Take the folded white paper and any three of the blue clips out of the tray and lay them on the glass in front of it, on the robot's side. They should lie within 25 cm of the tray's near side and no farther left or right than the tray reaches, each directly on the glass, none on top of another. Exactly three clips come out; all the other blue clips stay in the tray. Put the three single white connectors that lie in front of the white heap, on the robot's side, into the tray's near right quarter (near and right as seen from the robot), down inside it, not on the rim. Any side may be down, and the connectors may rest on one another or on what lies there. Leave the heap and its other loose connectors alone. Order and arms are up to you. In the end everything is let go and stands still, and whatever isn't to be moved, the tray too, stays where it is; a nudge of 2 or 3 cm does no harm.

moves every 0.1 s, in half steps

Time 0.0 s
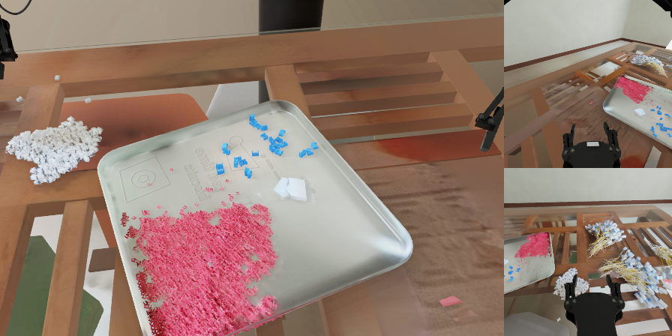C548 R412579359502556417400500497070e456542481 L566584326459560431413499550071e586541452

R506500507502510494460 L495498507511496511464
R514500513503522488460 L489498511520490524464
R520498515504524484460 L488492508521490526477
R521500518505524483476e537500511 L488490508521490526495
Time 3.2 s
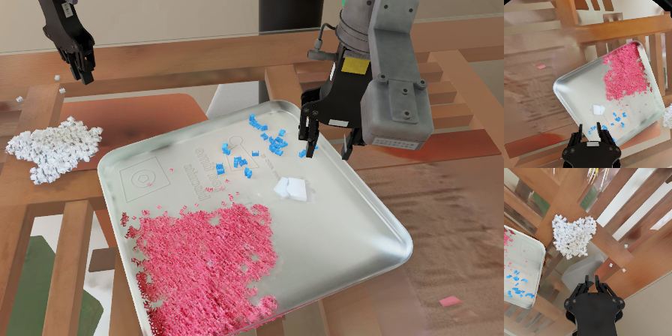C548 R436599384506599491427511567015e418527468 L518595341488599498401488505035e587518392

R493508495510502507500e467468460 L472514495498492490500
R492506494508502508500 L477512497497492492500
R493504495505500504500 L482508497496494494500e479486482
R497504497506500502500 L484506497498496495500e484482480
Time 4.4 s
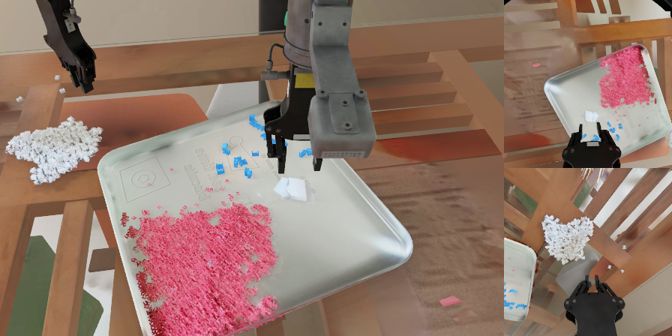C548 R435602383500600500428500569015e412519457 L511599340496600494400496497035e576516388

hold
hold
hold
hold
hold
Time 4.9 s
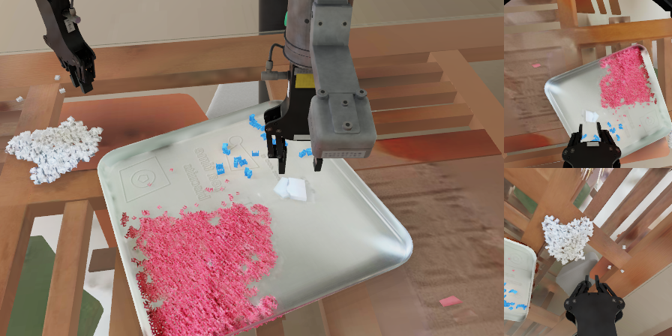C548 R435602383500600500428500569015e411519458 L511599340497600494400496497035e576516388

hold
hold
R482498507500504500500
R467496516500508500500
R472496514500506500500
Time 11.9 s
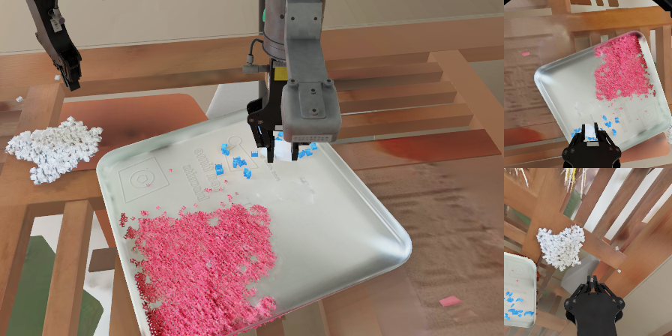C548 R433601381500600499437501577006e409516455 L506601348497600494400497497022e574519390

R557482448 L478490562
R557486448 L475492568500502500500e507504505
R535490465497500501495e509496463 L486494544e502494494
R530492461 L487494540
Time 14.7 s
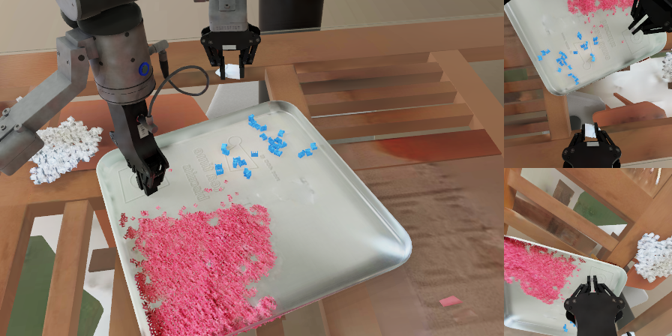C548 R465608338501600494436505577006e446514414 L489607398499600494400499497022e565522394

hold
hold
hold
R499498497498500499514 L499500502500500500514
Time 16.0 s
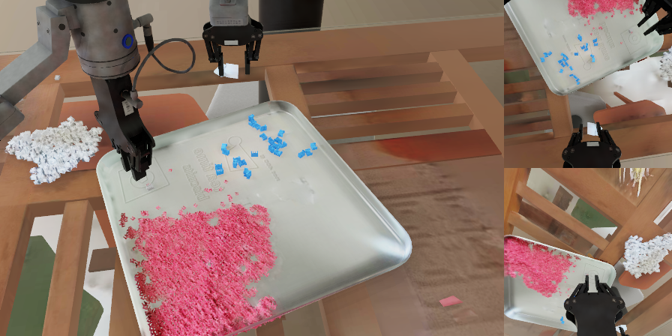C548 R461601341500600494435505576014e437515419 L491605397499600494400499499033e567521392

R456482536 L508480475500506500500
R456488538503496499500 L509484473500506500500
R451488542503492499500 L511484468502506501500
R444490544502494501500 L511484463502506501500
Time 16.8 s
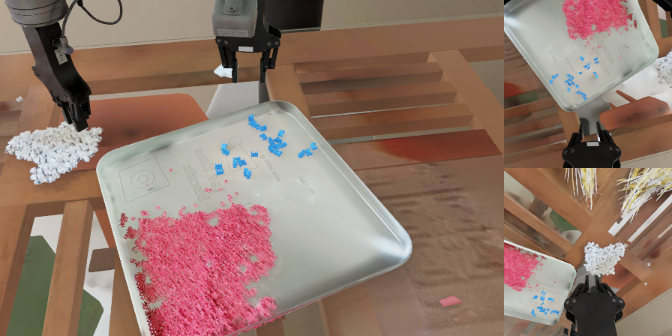C548 R440597358500600496428503570014e417514435 L497601386499600497401500511033e573515388

R445500548503494499500 L517492455500508500500
R445500546503494499500 L517492455500508500500
R445502546502494501500 L516494457502508501500
R445504546500494500500 L517496455502508501500
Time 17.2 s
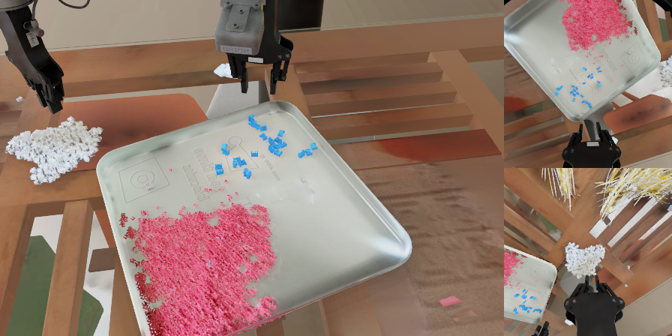C548 R429597367501600497425502566014e410511443 L500601379499600499402500518033e576513386

R447504547502494501500 L519496456500506500500
R443506547502494501500 L519496456500506500500
R446508544503494499500 L516498457500508500500
R449510543 L515498459500506500500
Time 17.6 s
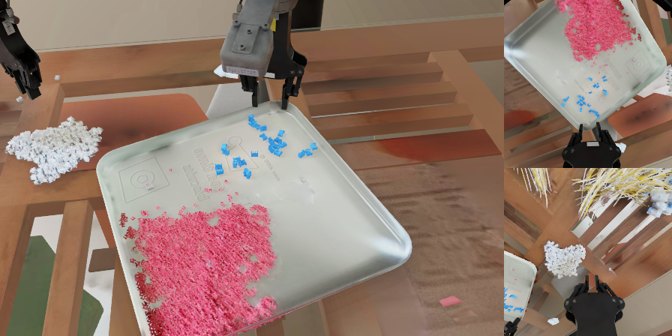C548 R418599376501600499422501563014e404507451 L504601372500600500403500524033e578510384

R467506527500498500500 L510496472e510502502
R475510522 L509500478499502502500e508506506
R479512519500498500500 L507504483499504502500
R479514519502498501500 L508504482
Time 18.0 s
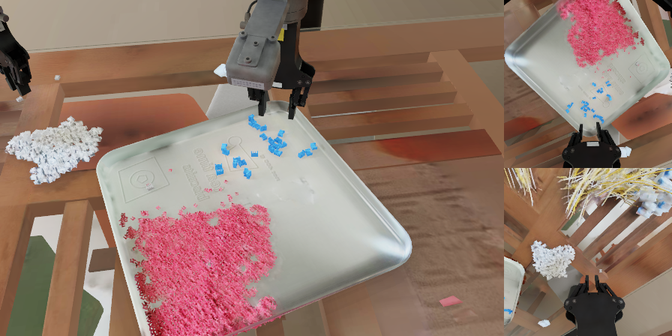C548 R413600380501600499421501561014e402506455 L506602368499600500404499526033e579511385

R481512518 L504502484500502500500
R485512515 L504502484
R487510514502498501500 L504500486500502500500
R490510513 L504498486
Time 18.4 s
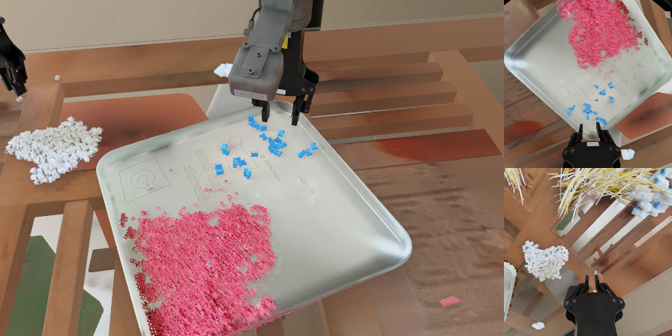C548 R410602382500600499420501560014e402505456 L507603366499600501404499528033e579510384

R488508512 L501498487
R487510514 L501498487497502501500
R491508511 L501498487
R496506509 L501498492e502506505
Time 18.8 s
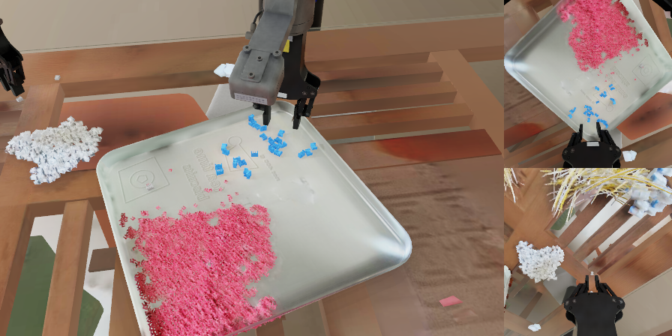C548 R409603383500600499420501560014e401505457 L508603365499600500404499529033e580510384

R498502506 L501496494e500506504
R498502504
R498502504 L500496496
L500496496
L500496496
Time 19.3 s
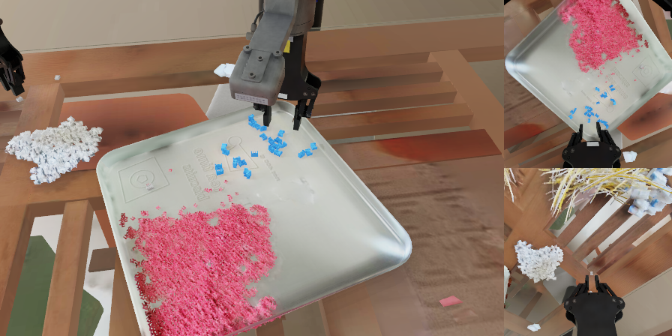C548 R409604384500600499420501560014e401505457 L508603365499600500404499529033e580511385

hold
hold
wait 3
R500504500500496500500 L500504500502500501480
R500508500500492500500 L500510500502500501480
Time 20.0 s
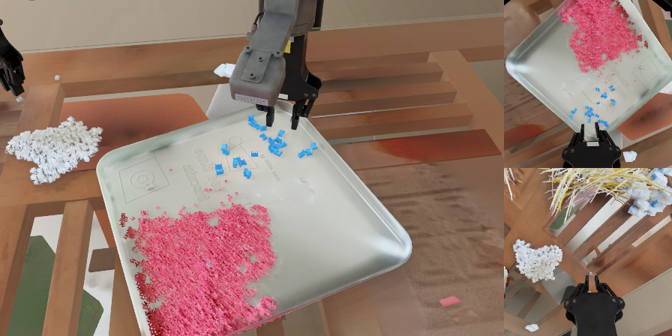C548 R408604384500600499419500559014e401505457 L508603364499600500404499529021e580511385

R502512501501492498500 L500512500500500500488
R504512500501492498500 L498512504
R501512498 L498514506
R503512497 L498516504
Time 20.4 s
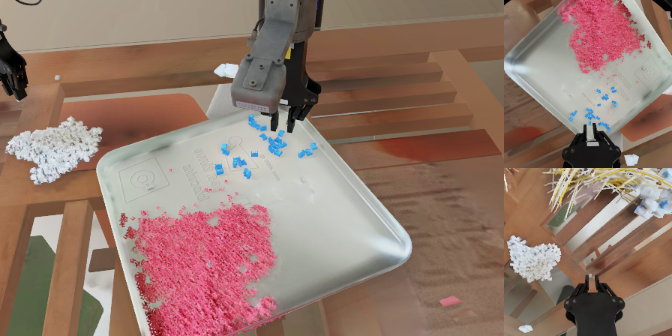C548 R408607385501600500417501555014e402506456 L508605364499600500404499529014e579511385

R503512497 L498518504
R503514497 L498518506
R503510499 L499512506
R503504499 L500506504e499510508
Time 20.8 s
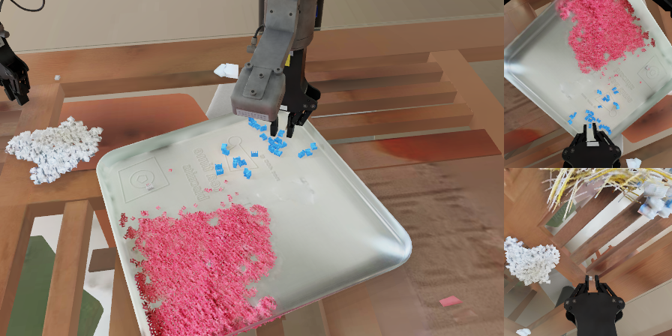C548 R408609384501600500417501555014e403507456 L508607364499600500404499529014e578512386

L498504504e499510506
L498504504
R503500499
hold
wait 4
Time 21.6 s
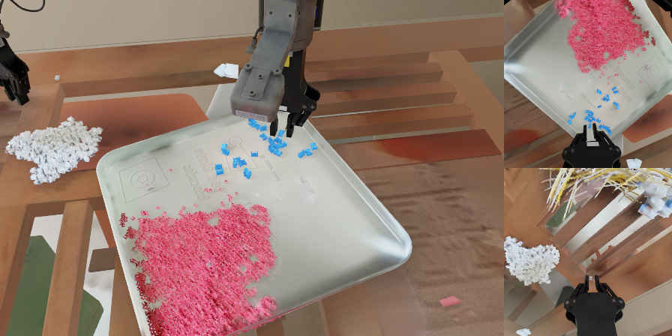C548 R408609384501600500417501555014e403507456 L508608364499600500404499529014e578513386

R503500499500500500486 L499502502500500500486
R503500499500500500486 L499502502500500500486
R500500500500500500495 L500500500500500500495
R500500500500500500495 L501500498500500500495
R500500500500500500495 L500500500500500500495
hold
R509480499 L500488500500498500495
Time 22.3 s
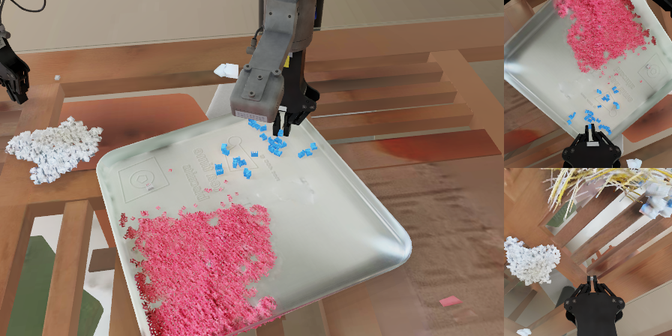C548 R409608384501600500417501555006e403507456 L508608364499600500404499529006e578513386

R516460498 L497478501500496500495
R535454489 L491472505500490500495
R550456480 L488472508500486500495
R552464481 L487476510500488500495
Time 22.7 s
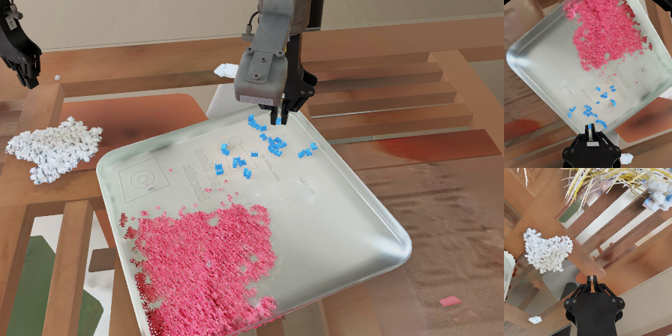C548 R416601384501600501417500555006e402506456 L506603366500600500402500521006e579513386

R554472475 L484480513500488500495
R560476471 L480482517499488502495
R571476467 L478484521501488503495
R568482464 L476490525502486501495
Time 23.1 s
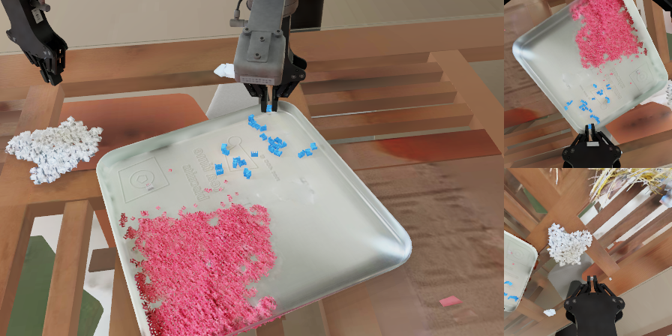C548 R428597379500600500417500555006e405508452 L503600368499600499401499512006e577514387

R568488462 L475494524500486500495
R568490464 L476494527502488501495
R563492459 L478496526502486501495
R560496456 L476500525502486501495
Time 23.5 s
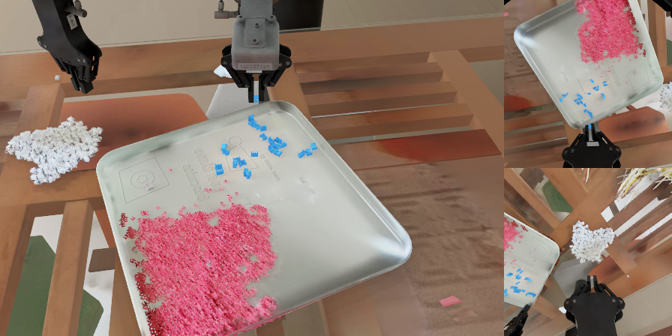C548 R442596372501600500417500555006e411512443 L498599373499600500400499501006e574516388

R561498454e532504446 L476502527500486500495
R557502453e535500443 L477506523500486500495
R553502447 L477510523502486501495
R555504447 L480510522501486498495
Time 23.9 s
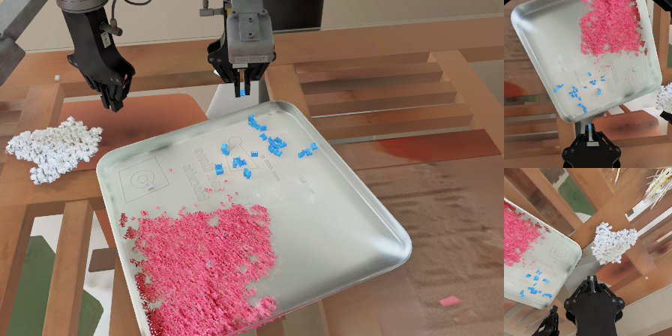C548 R453597363501600500417501555006e418514433 L493600377499600499400499490006e570518390

R551510446 L482514521501486498495
R545516445 L482518521500486500495
R541516450 L486520518500488500495
R528508466 L490512513502494501495
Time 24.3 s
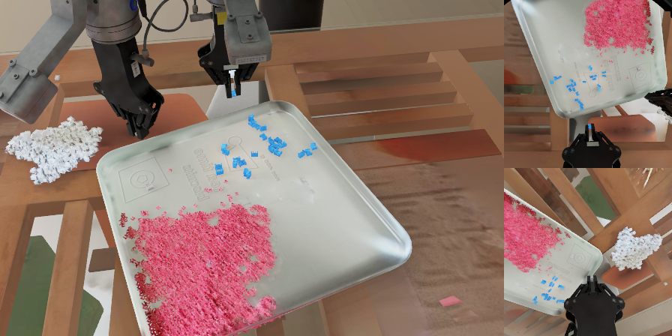C548 R462600354501600500417501555006e429515424 L490603380499600499402499482006e566521392

R518514473 L494514508502494501495
R510520476 L496516505500494500495
R510520481 L496514505500494500495
R508516482 L498512506
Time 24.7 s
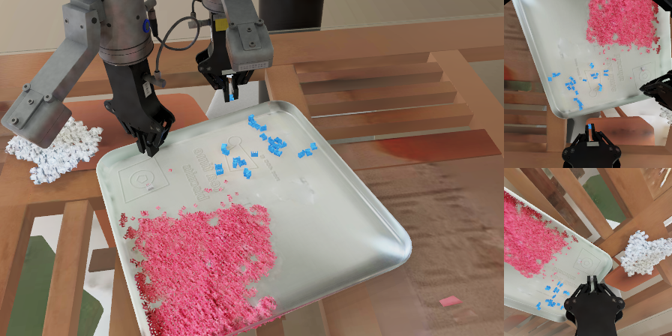C548 R465604350501600500417501555006e434515421 L489606381499600499403499478006e565522393

R506512485 L498510504500496500495
R505510487 L498510504
R505508487 L498508504
R505508489 L498508504501498498495
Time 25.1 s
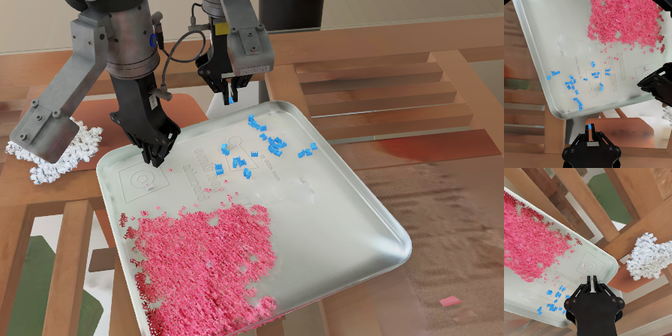C548 R466607348501600500417501555006e438515418 L489608381499600499403499476006e564522394

R503508488 L498508504501496498495
R502506490 L498506504
R501502492 L501504503
R500498496
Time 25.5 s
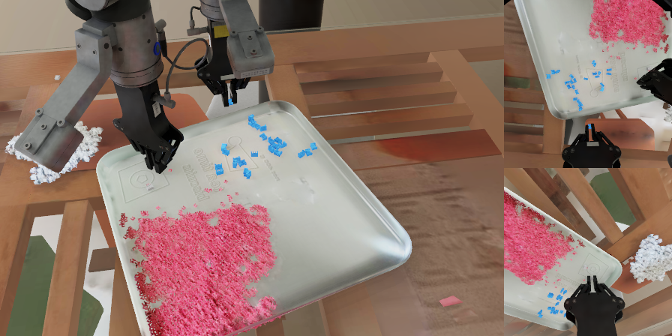C548 R467608347501600500417501555006e440515417 L488608382500600500403500474006e563523394

R497498497
R497498497
R497498497
R499498497
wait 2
R498500499499500502514 L500500500500500500514
R498500499499500502509 L500500500500500500510
R502500501500500500505 L500500500500500500507
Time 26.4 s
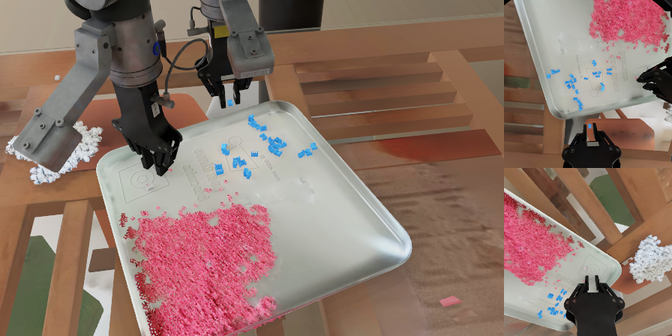C548 R466608347500600500417500555014e439515417 L489609382500600500403500474015e564523394

hold
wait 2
R496480505 L501492498
R492460509500498500500 L501482498
R475454522498490499500 L501476492500502500500
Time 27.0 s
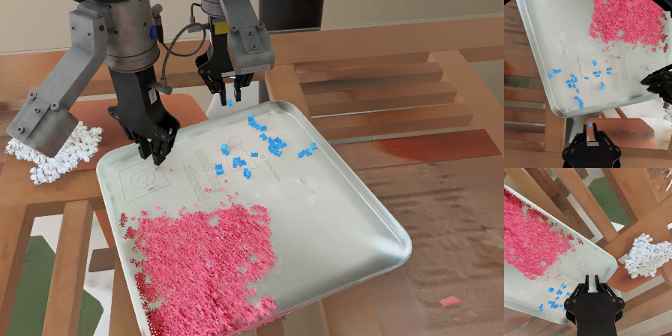C548 R466603348500600500415500553014e435514419 L489607382500600500403500475015e564522394

R461456536498484499500 L501474487499504502500
R463470536500488500500 L503478488
R461480540502488501500 L504480484500504500500
R458484547501484498500 L505478478500506500500
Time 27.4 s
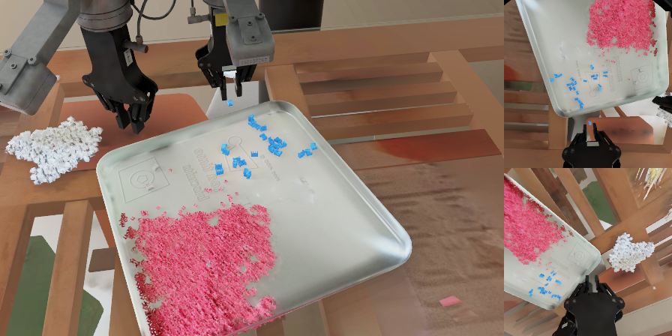C548 R458596356500600500410501543014e424513426 L489603380499600500402499478015e566521392

R450486551500484500500 L506478476
R449488552500486500500 L507482473500504500500
R451492553501484498500 L510484467500506500500
R449494552502484501500e447468543 L510484465500506500500
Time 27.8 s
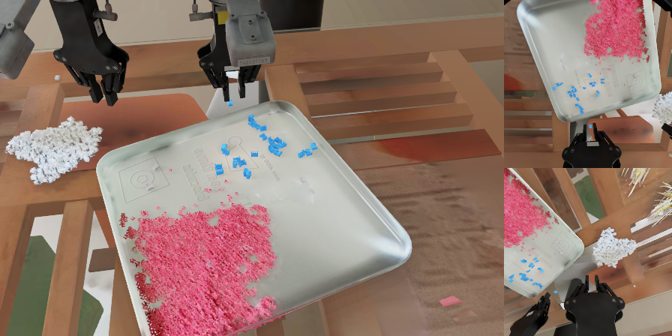C548 R448594366501600500405501532014e413509436 L491600375499600500402499482015e567518390

R449498552502486501500e450464542 L511486463500506500500
R447498553500484500500 L512490462500506500500
R446498551499484502500 L512492462500506500500
R450504557502484501500 L512494462
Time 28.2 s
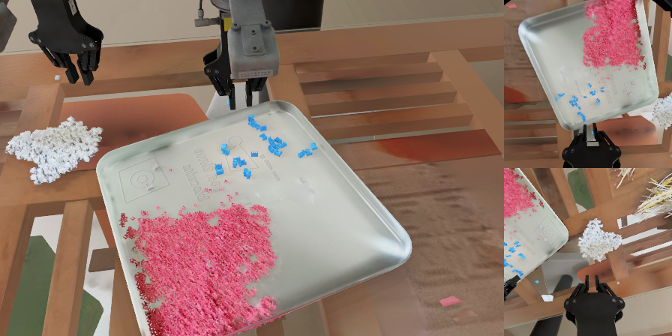C548 R438593376501600499402501521014e404503445 L493599368499600500401499487015e568516388

R451510559502484501500 L510496461500504500500
R450510557502486501500 L510498461500506500500e500500500
R452514558503484499500 L509500463500506500500e499504502
R452518556502484501500 L511506470500506500500
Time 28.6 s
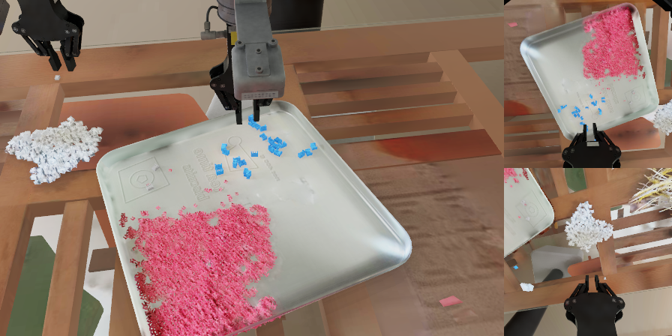C548 R429595386501600499400501508014e399499454 L496599361499600500400499492015e568515388

R456516551502488501500e480470537 L507506473
R472510534501492498500e485474520 L505502478500502500500
R475514524500494500500 L503504482500504500500
R481518518499494502500 L502506486
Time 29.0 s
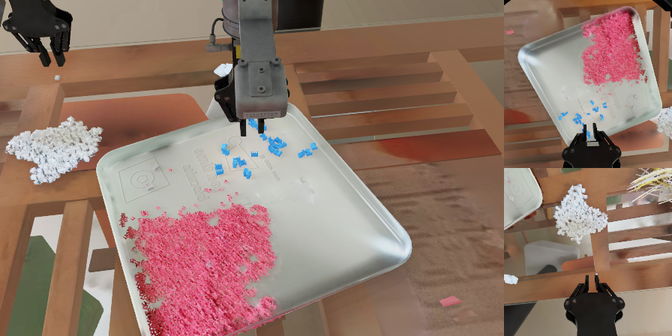C548 R423598392501600499400501502014e397495459 L497601357499600500400499494015e567515387

R484522522502496501500 L503508488
R487520521503496499500 L500506489
R487516516 L499504491500502500500e497508507
R489514515502498501500 L499502491e497508507
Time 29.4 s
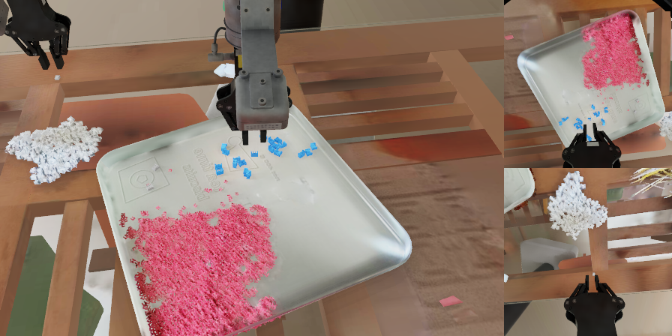C548 R421601395501600499400501499014e396495460 L498602354500600500400500496015e567515387

R490514513e497488497 L499504497502502501500
R489514515502498501500e495488496 L502504496
R485508509 L500504496
R488506503500498500500 L500502496
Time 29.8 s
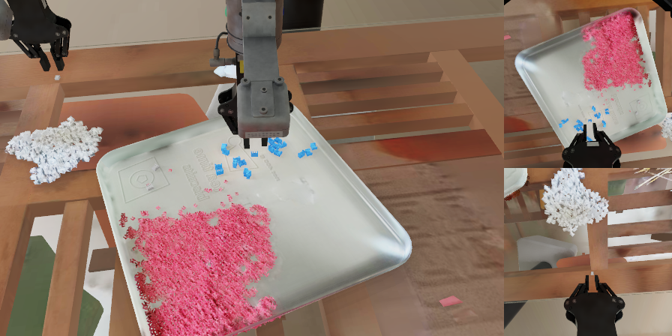C548 R420603397501600500400501497014e396494460 L498603354499600500400499496015e566516388

R492504503
R495502502
hold
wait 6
R500502500 L498506499
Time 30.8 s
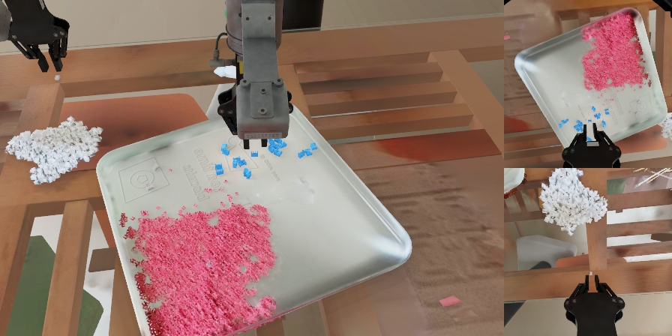C548 R419604397501600500400501497014e396493460 L498603354499600500400499496015e566516388

R500506500500496500500 L498512499
R502508501 L499516502
R503510503500494500500 L501516503
R503512503500492500500 L500516504
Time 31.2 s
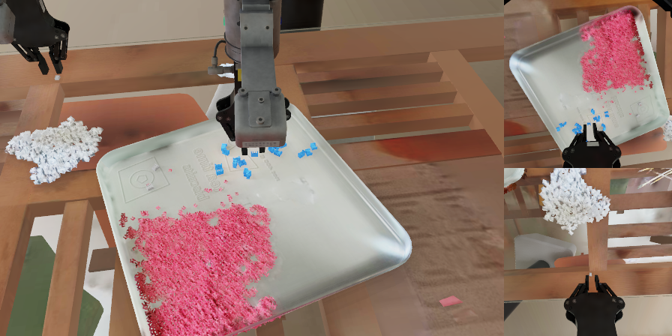C548 R418605397500600500400500493014e396494460 L497605353499600500400499496015e565516388

R504514502 L502516505
R504516502 L502518505
R504516502 L503512503
R503518503e501498487 L503506503
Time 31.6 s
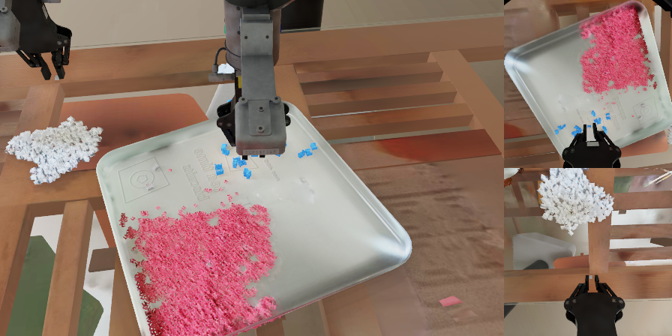C548 R419608398500600500400500492014e397495459 L497607353499600500400499496015e564517389

R503512503e500496489 L501502503
L501502503
hold
hold
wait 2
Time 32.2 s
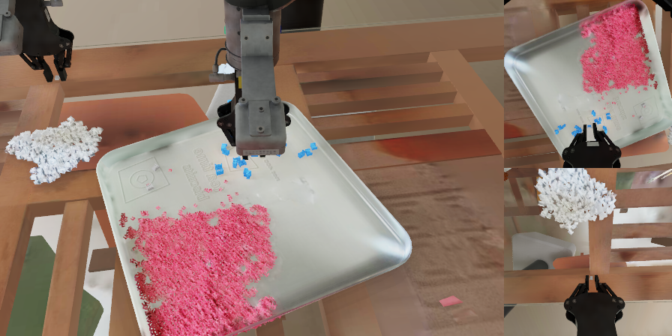C548 R419609398500600500400501491014e397494458 L498608354499600500400499496015e564517389

R501500498500500500486 L500502500500500500485
R500502500500500500486 L500502500500500500485
R500502500500500500495 L500502500500500500493
R500502500500500500495 L500502500500500500493
R500500500500500500495 L500502500500500500493
hold
R506480496 L501490503
